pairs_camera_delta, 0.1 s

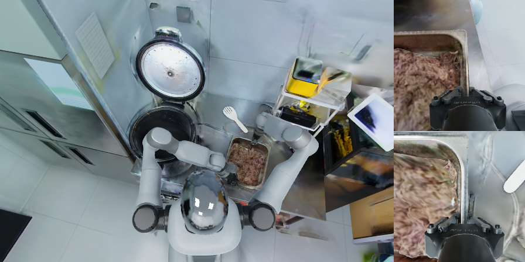R 378 97 1489, -4 52 85, 34 -80 50, 14. L 260 335 1342, 54 57 62, -34 82 -46, 13. Camera 1374, -2 -52 -85

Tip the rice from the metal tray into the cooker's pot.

R: position x=+7 y=-11 z=-16 rotation rx=-0.6 ry=+2.6 rz=+1.3 grip=-14 | L: position x=-4 y=-15 z=-13 rotation rx=-0.8 ry=+2.6 rz=+0.7 grip=-13
